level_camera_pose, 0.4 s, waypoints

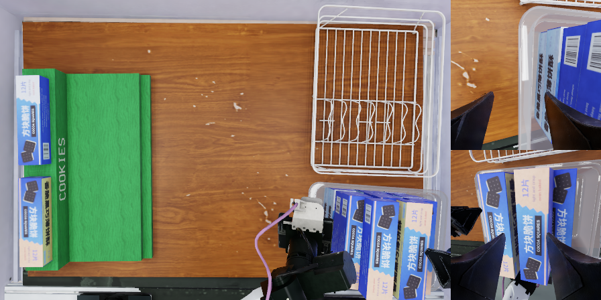R 415 658 -203, -20 80 57, 95 30 -9, 50. L 191 819 -189, 26 80 54, 96 -27 -7, 60. Camera 971, 0 100 -2, 100 0 0
R604665199480580557595530491050 L548705203526580554596473493060

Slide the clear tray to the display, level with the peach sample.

R603664199478579558594532493050 L548706202526580554596473493060
